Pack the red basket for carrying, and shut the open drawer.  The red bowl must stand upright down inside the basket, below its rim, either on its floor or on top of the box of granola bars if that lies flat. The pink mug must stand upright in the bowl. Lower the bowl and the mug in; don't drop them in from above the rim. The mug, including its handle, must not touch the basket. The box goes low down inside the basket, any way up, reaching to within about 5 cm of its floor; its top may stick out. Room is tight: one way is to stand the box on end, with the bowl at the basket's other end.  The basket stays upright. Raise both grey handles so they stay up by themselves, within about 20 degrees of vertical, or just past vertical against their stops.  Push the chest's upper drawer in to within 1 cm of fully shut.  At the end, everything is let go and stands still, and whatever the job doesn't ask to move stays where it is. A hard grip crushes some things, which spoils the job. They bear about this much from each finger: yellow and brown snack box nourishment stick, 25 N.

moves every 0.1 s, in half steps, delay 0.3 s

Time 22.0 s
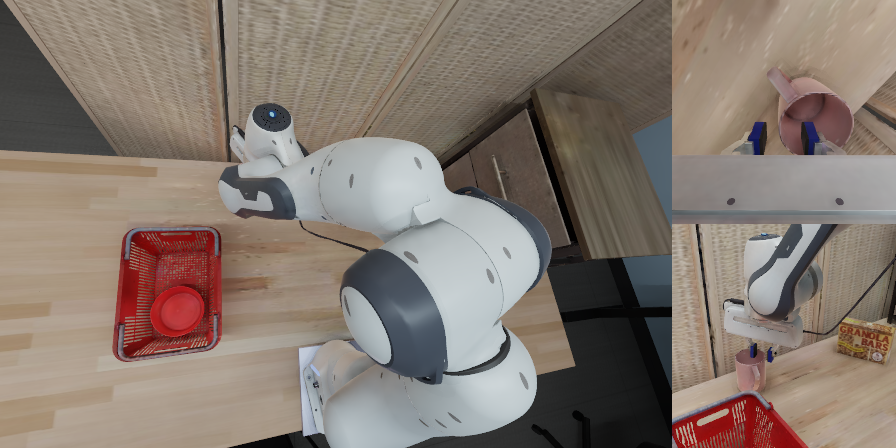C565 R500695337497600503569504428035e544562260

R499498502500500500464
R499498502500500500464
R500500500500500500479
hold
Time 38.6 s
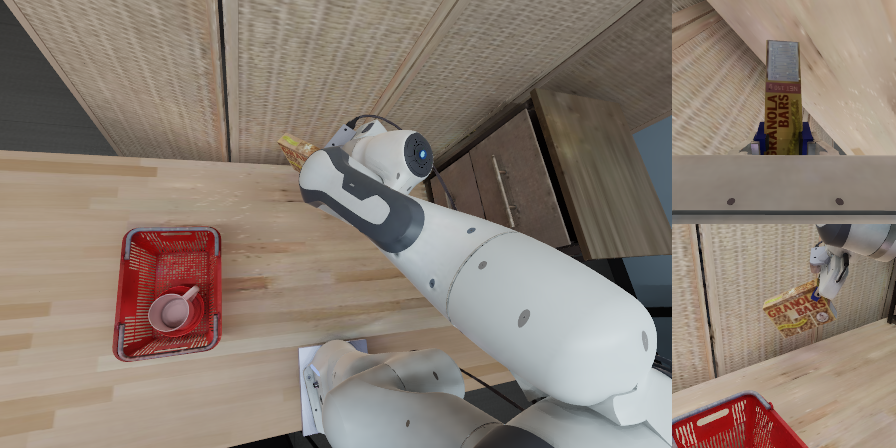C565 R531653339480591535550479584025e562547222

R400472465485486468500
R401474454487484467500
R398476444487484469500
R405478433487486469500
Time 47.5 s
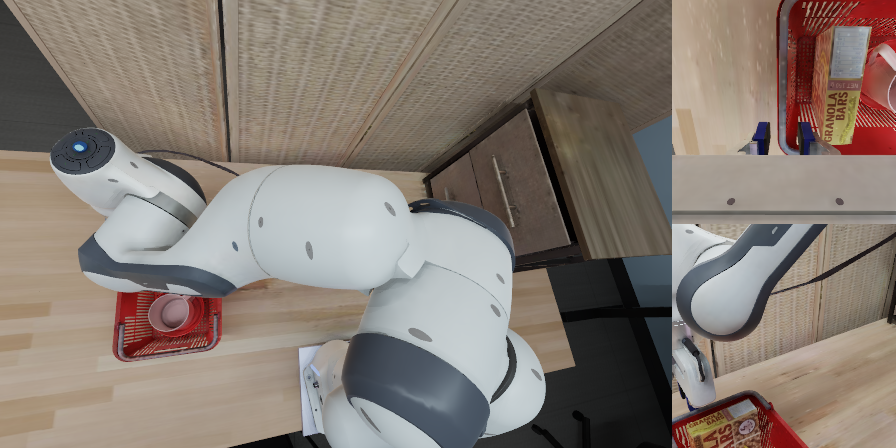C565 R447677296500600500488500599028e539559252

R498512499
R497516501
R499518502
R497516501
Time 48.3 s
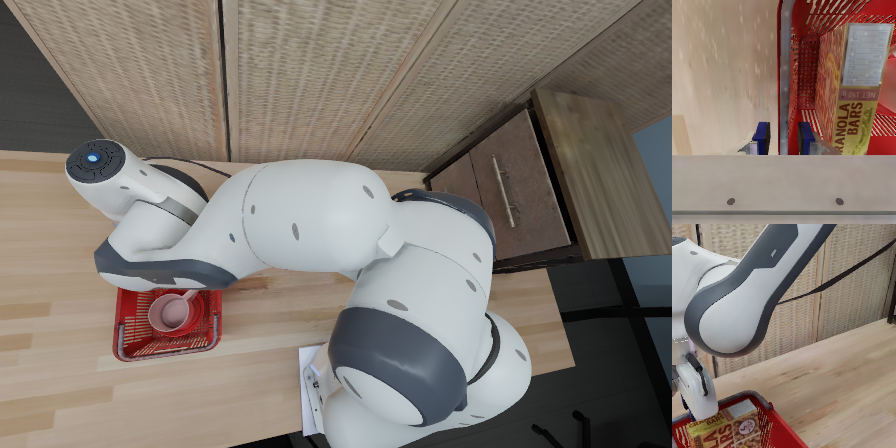C565 R447682296500600500488500599028e537561255

R497500501500500500487
R497500501500500500492
R497500501500500500492
R497502501500500500492
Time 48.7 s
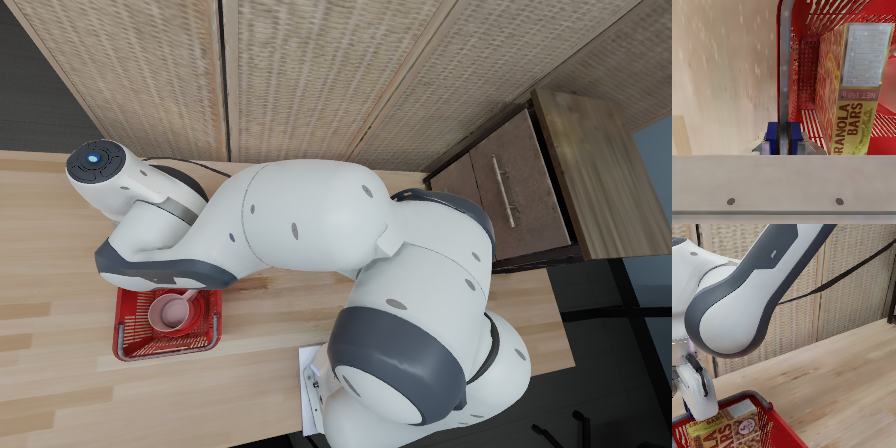C565 R447682297500600500488500599008e537561256

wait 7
R500496500512500501492
R501490498522500503492
R503482495531500504492
R507480493535500505492
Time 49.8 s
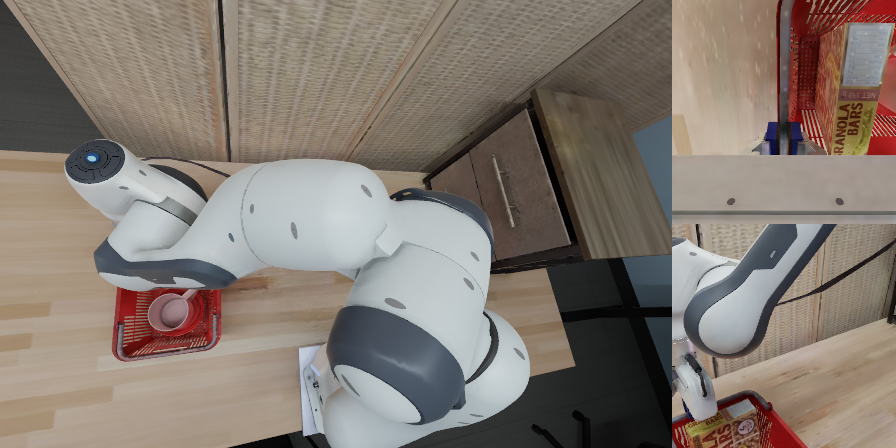C565 R447682297500600502488498599008e537561254

R503478495538500504492
R505478493538500504492
R505480493537502503492
R505480493538502504492
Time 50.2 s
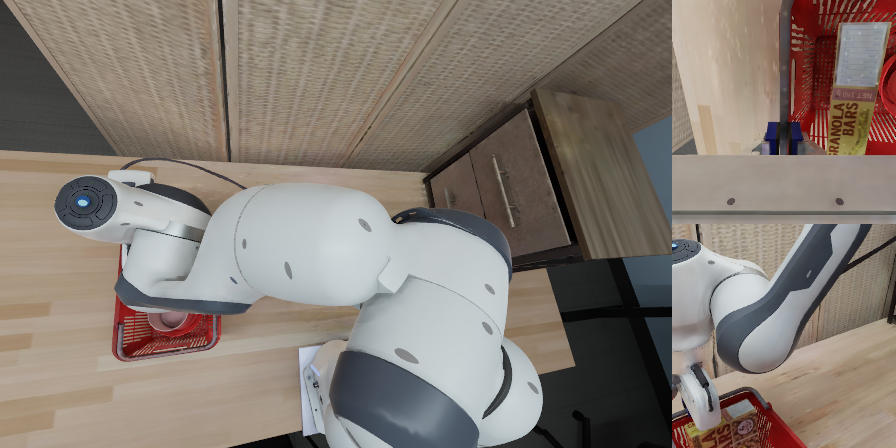C565 R447678296497597526488474596008e537558247

R506480492538500504492
R507480490537500506492
R506488495522500503520
R506494499507500500520
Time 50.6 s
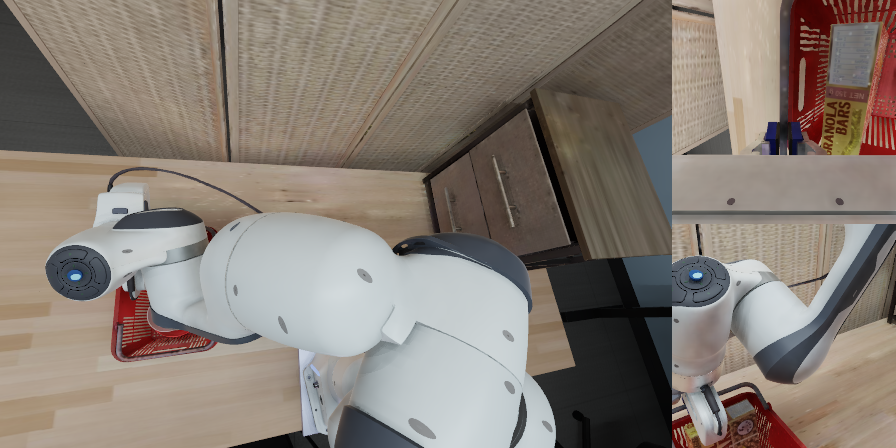C565 R447675294494586550489449586008e536555240

R504498505498500499515
R502498504
hold
hold
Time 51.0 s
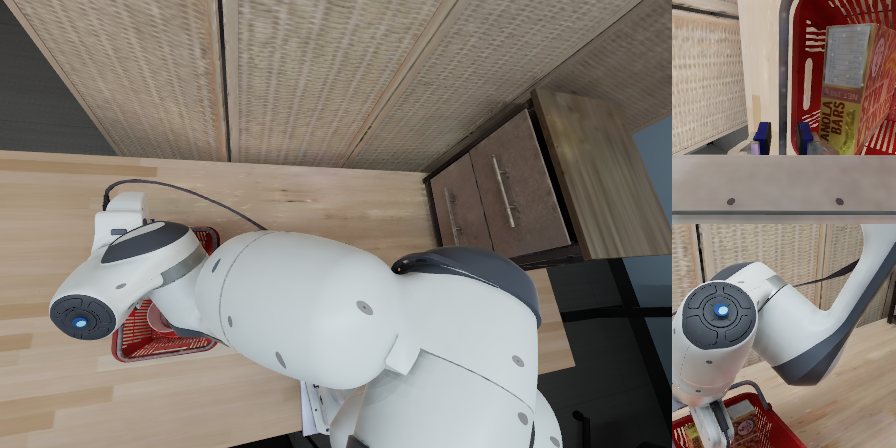C565 R447673294493581558490441580027e537554238

hold
R501500498488500499500
R500504500475500497500
R502506504465500495500
R501508503460500494500
R498510499457500495500
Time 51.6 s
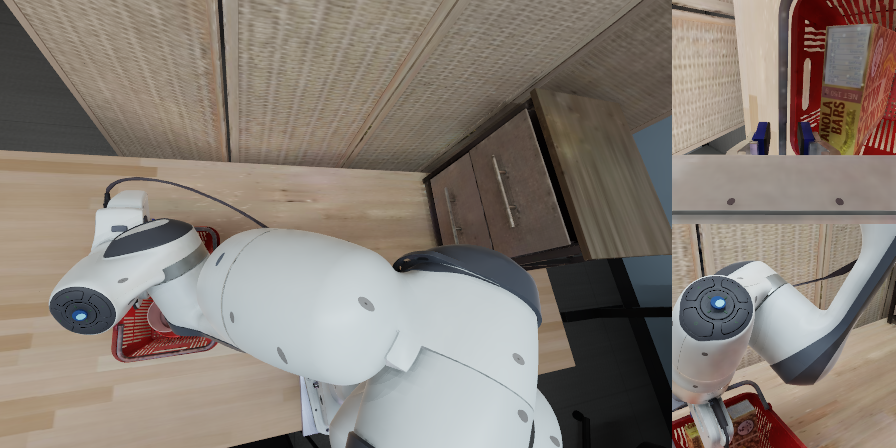C565 R447674293493586551490448585027e537554239

R498508499456500494500
R500508500457500492500
R498506499458498493500
R498504492469498496500
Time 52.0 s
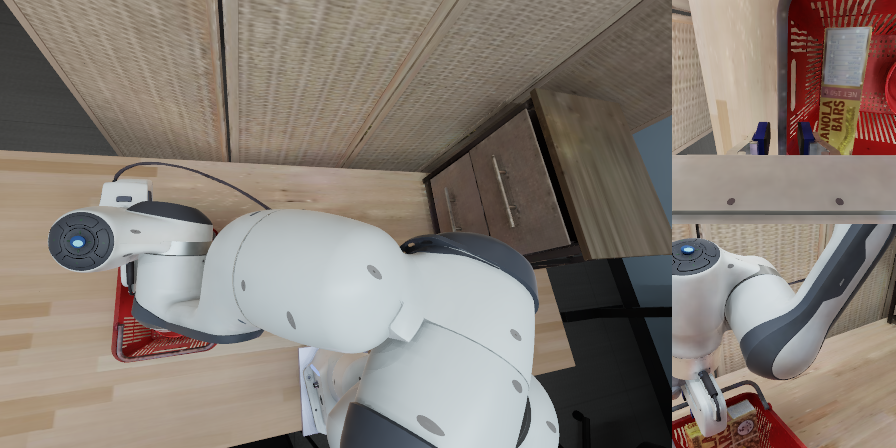C565 R448676294497597524489475596027e538556243

R500502486478500497500
R503488475489500498500
R502472472
R508464471
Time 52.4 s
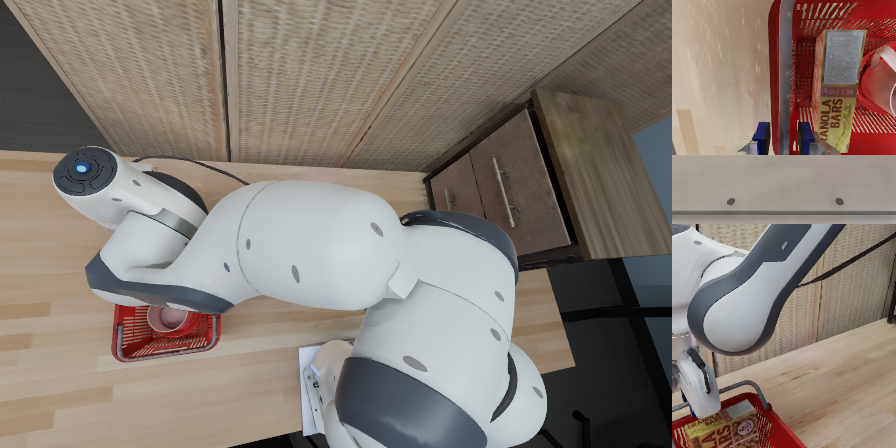C565 R448677293500600501488499599027e538557247

R509468465
R510478461
R508484460
R509490458
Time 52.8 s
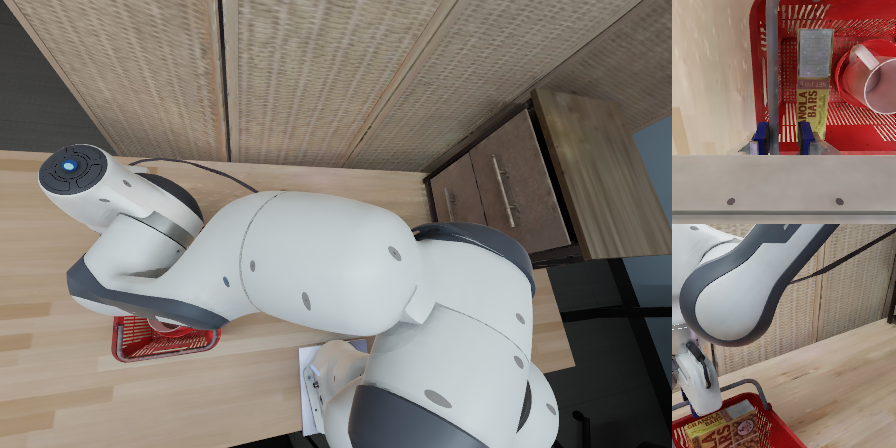C565 R448671287500600500488500599028e539555243

R509496455
R506488473
R504476491
R502480504
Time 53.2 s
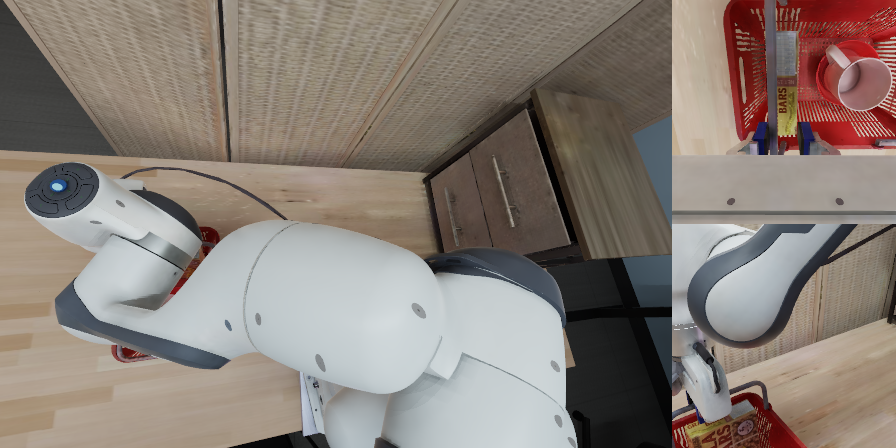C565 R449669278501600499487501599028e542552236

R503494502
R501504498
hold
hold
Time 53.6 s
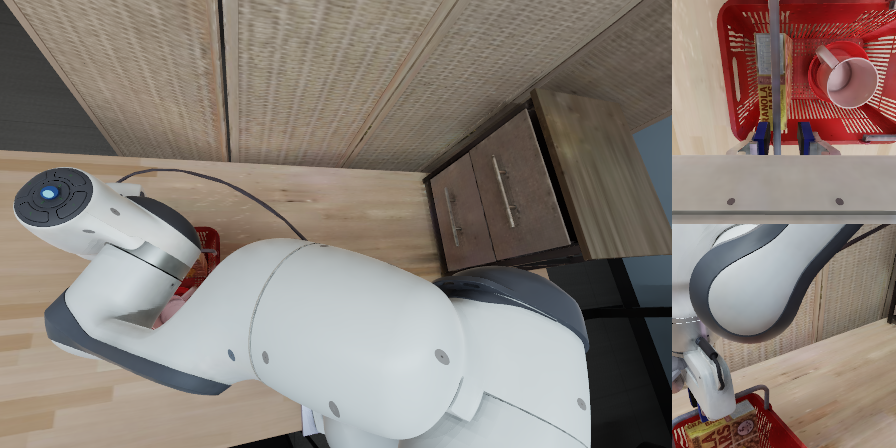C565 R449665277500600500488500599028e543551233

hold
R501470498
R502440497
R504434459
R504456423
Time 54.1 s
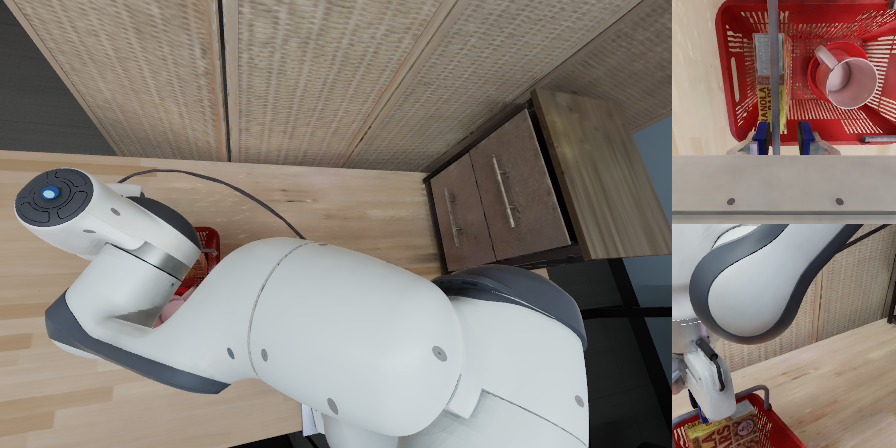C565 R449665277500600500488500599028e544551231

R506494385
R509506378
R513516390
R516522409
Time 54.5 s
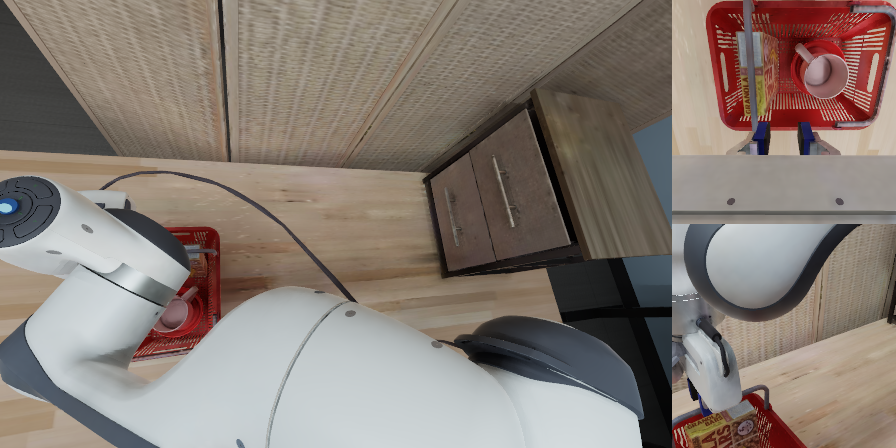C565 R449655264501600499487501599028e548549220

R515520443
R508514460
R502502482
R502500494
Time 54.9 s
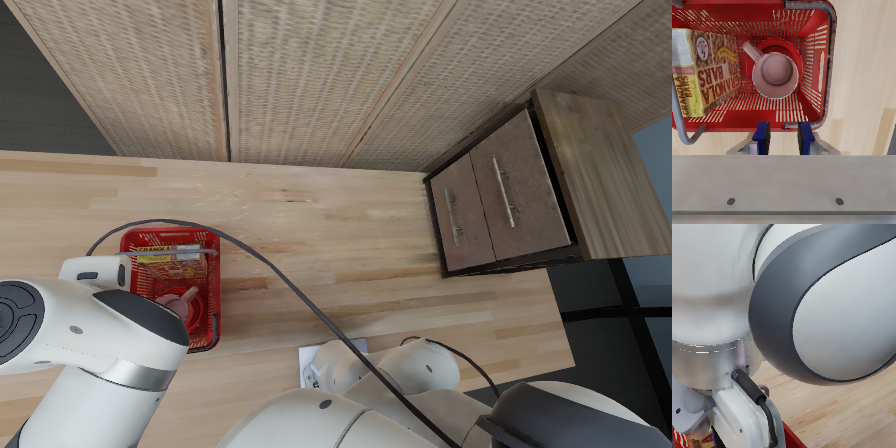C565 R452659244501600500487501599028e551548210

hold
hold
hold
hold
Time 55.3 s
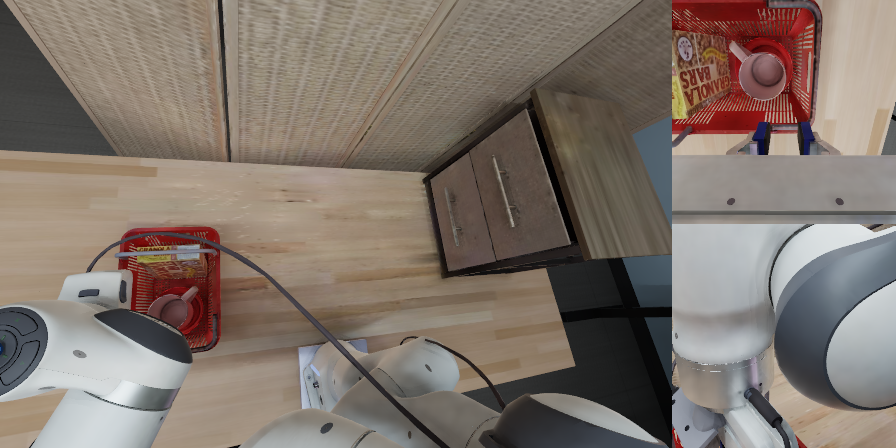C565 R452659241501600500488501599028e552548208

R505508489502498501500
R507516476
R512528455
R513532446
R510548461
R505554479
R500552493
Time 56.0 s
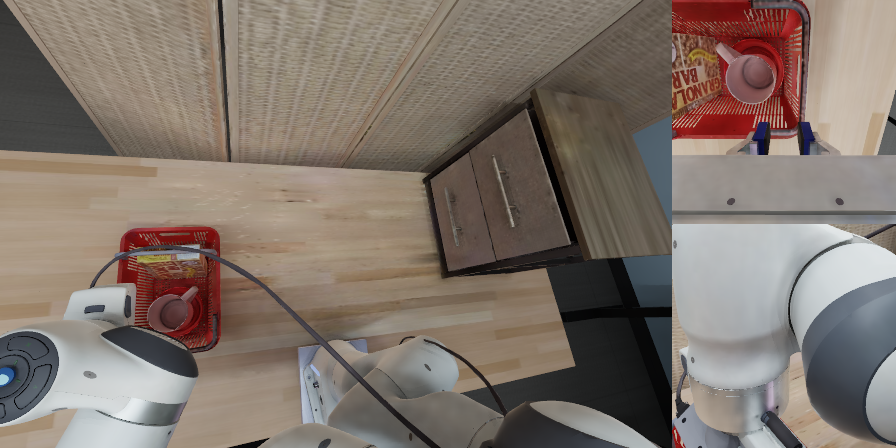C565 R454664234500600500486500599028e552548208

R497540498
R498530499
R498528499
R499524502
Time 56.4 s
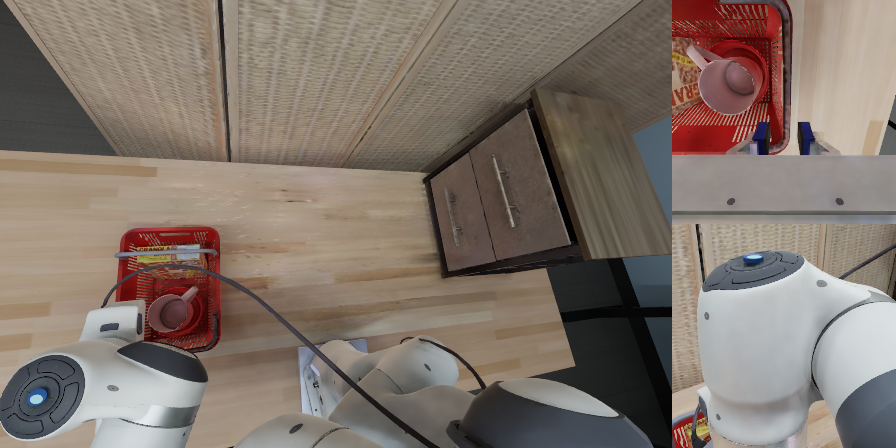C565 R455674231500600500487500599028e548549212

R497518501
R498512499
R498512499
R500514500
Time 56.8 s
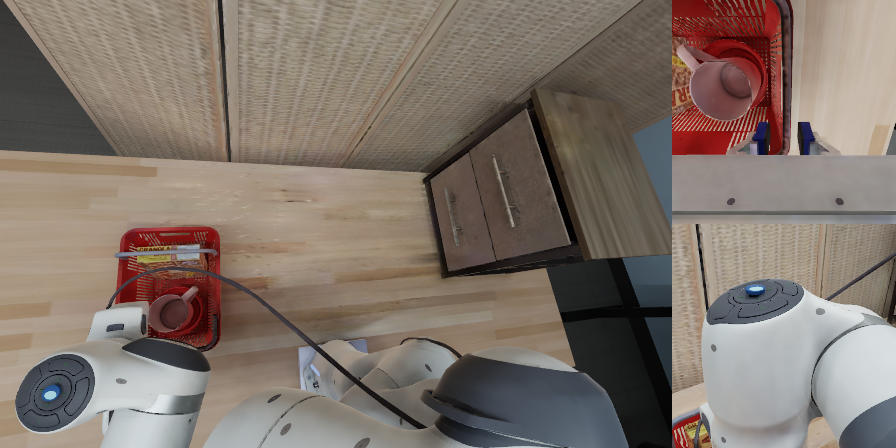C565 R455678231500600500487500599028e545549217

R499516502
R497516501
R497508501
hold
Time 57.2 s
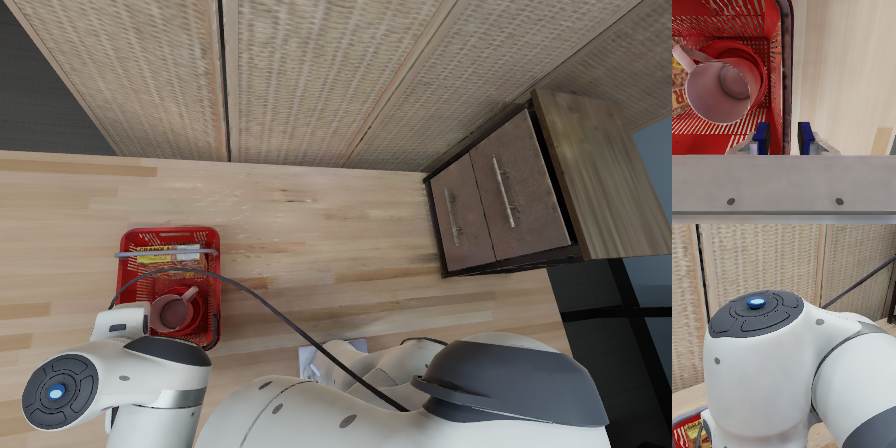C565 R455681231500600500487500599028e544549219

R498498499500500500472
R500500500500500500472
R500500500500500500486
R500500500500500500492
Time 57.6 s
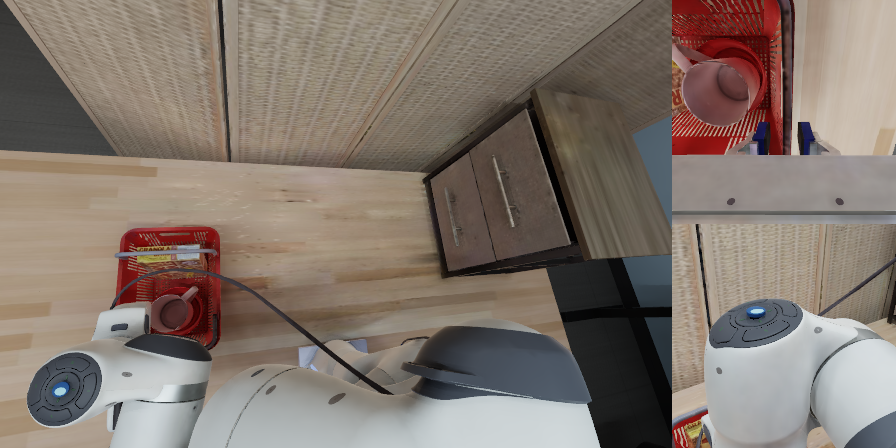C565 R455682231500600500487500599014e542550221

R500500500500500500492
R500500500500500500492
hold
hold
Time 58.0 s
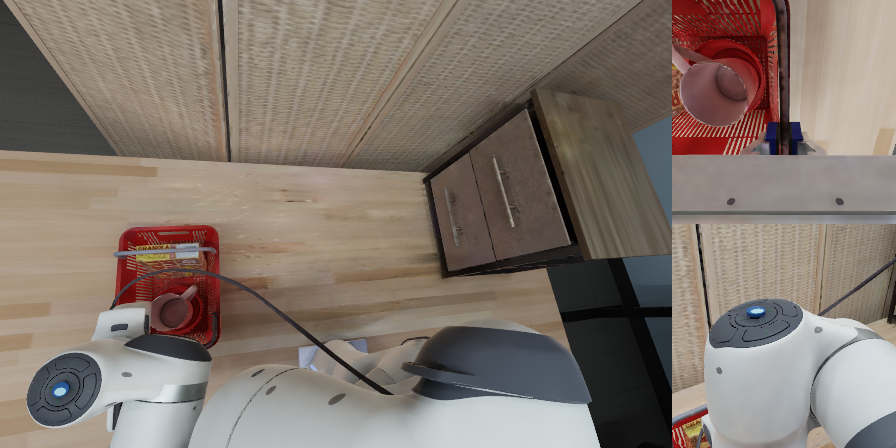C565 R455682231500600500487500599008e543550221

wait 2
R500494500488500499492
R500488500478500497492
R499482502467498495492
R499480504463498494492
R499480504462500496492
R498480506462500496492
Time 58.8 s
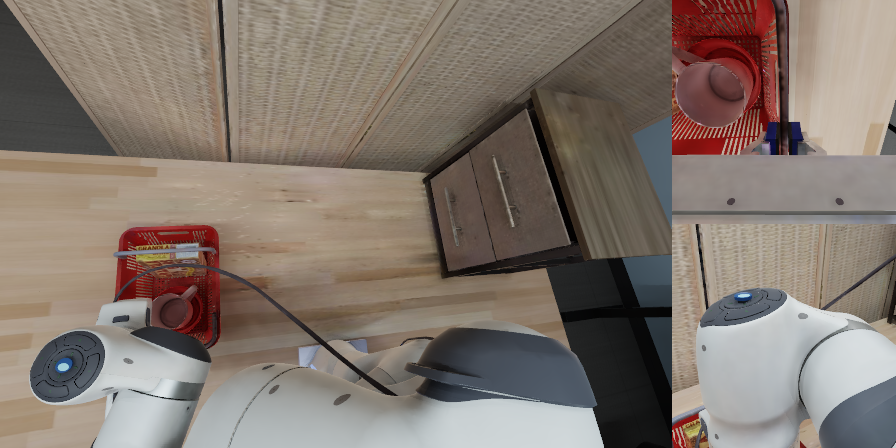C565 R455680231501599487487513598008e543550222

R498482506463498494492
R495480507463498494492
R496482509463500494492
R496482509462500496492
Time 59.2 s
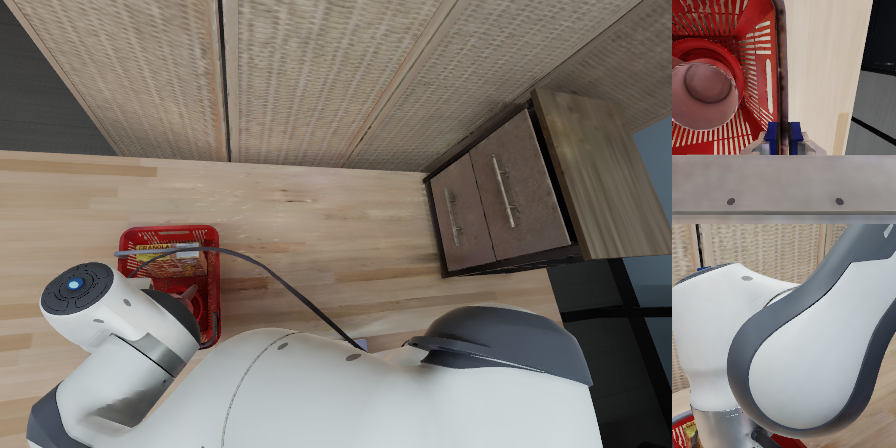C565 R455676232505592462488539591008e542551227

R498490506478500497520
R497498501493498500520
R500502493503498499515
R501500496
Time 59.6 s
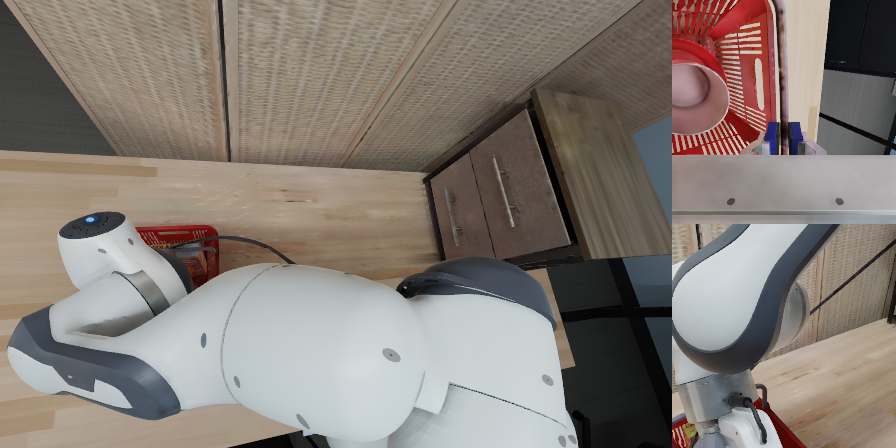C565 R455673234507580440490560579012e540552235

hold
hold
hold
R499502497512500501500
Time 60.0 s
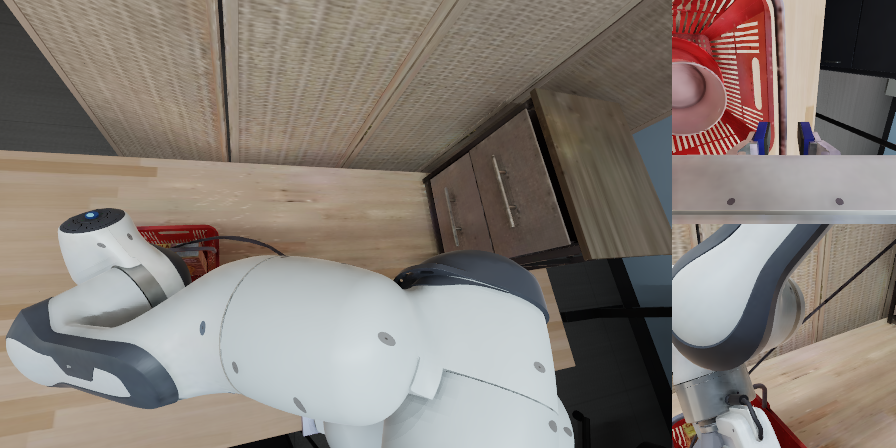C565 R455673234508581442489559580027e539553236

R499506497524500504500
R501508496538500504500
R503510495541500504500
R503510499543500505500
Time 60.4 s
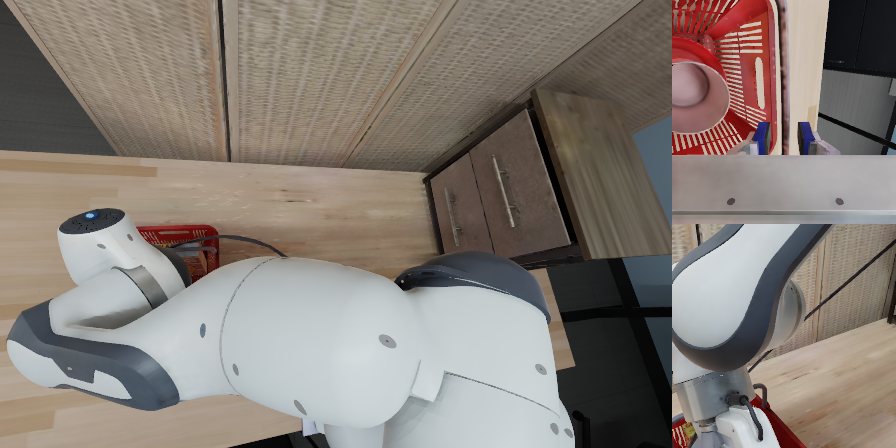C565 R454673234507585448488553584027e540552233

R503512499542500507500
R503510499543500505500
R501510498543502505500
R500508510531502504500
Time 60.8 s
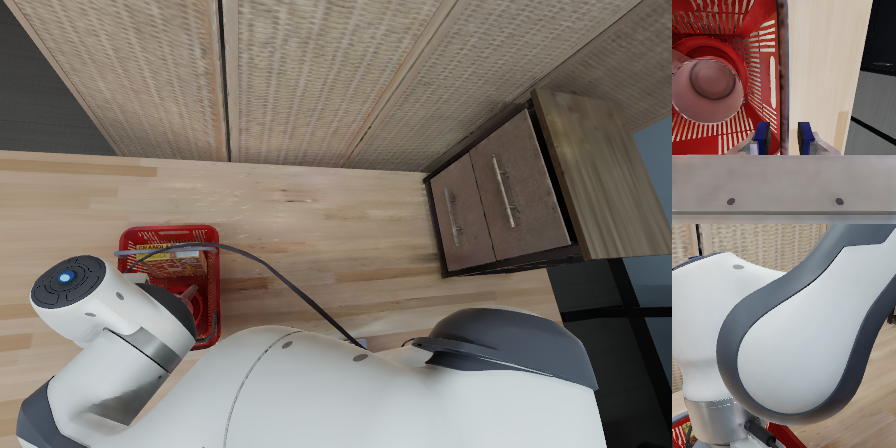C565 R454675234503597475486525596027e543550222

R500506517522500503500
R498488528509500501500
R495474528
R496466531
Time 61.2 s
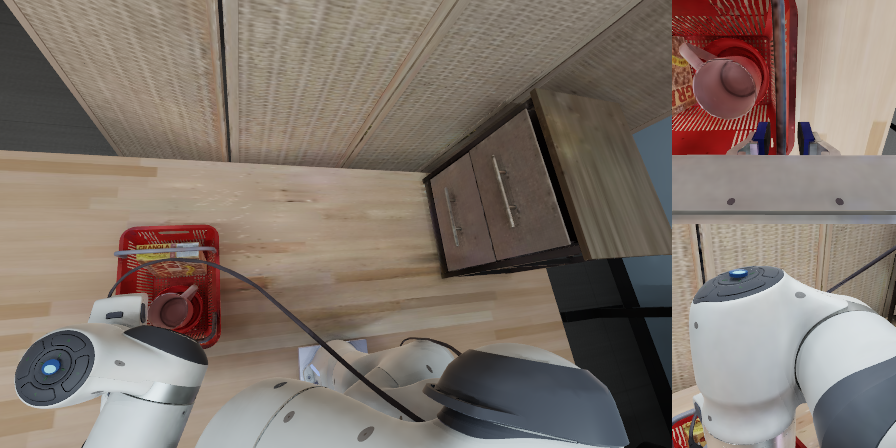C565 R455677234500600498486502599027e546549216

R497468532
R495476535
R496480538
R495488543
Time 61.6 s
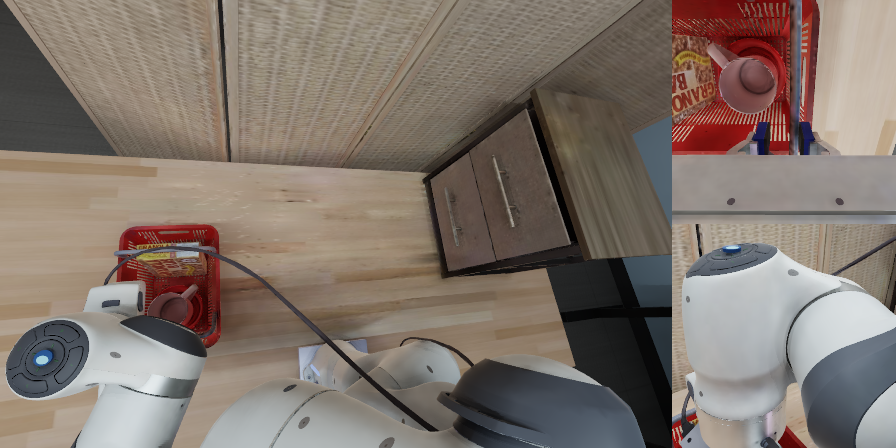C565 R454671241500600500486500599027e547549215

R495496543
R496490527
R499478509
R499478497
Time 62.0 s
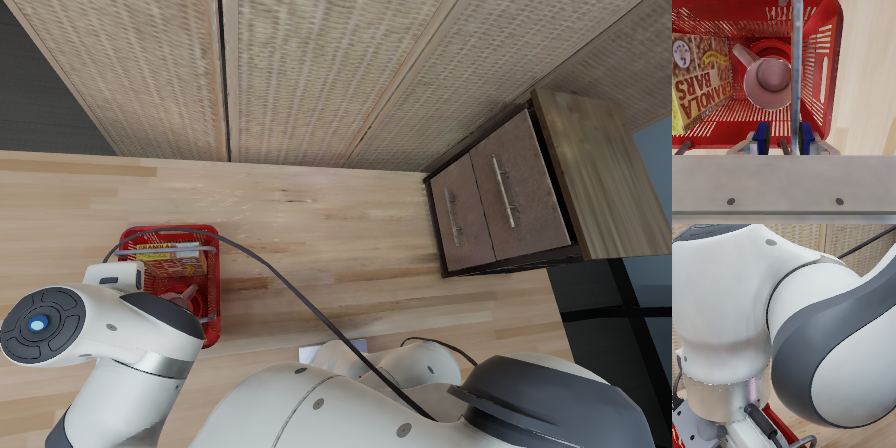C565 R453668249500600500486500599027e548548215

R501490496
hold
hold
hold
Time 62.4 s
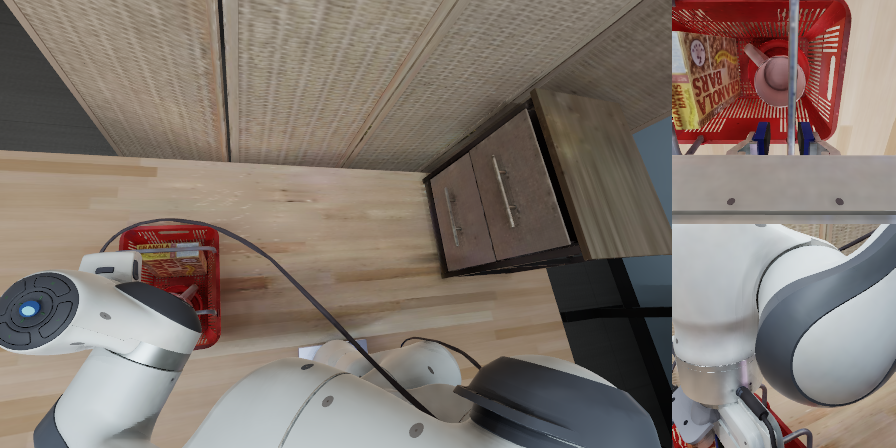C565 R452665250500600500486500599027e548548215

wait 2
R501470503
R501440503
R500420524
R497426544
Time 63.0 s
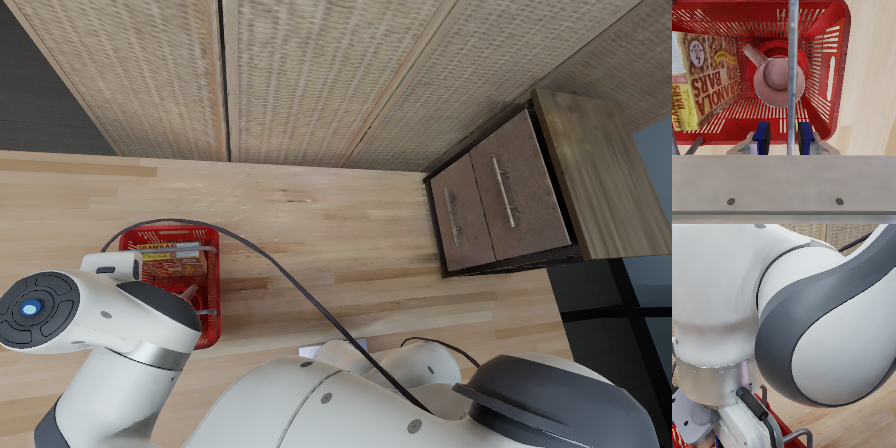C565 R452665250500600500486500599027e549548214

R495456567
R495472571
R493482563
R494484544
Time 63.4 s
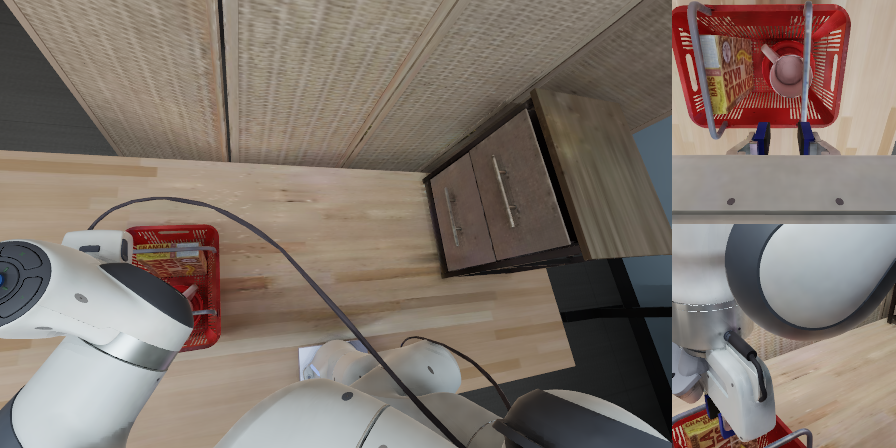C565 R452650259499600500486500599027e552548211

R496486538
R497488532
R498488535
R498490528
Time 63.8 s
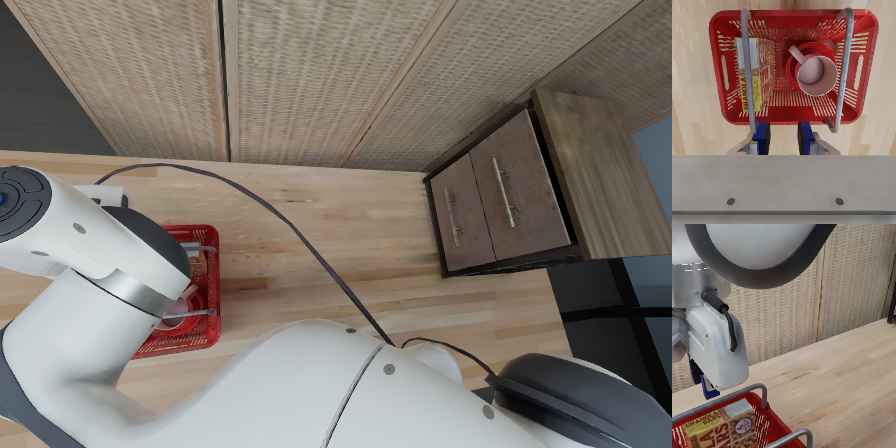C565 R450647269499600500486500599027e550548217

R496494519
R499494516
R499494516
R500494514
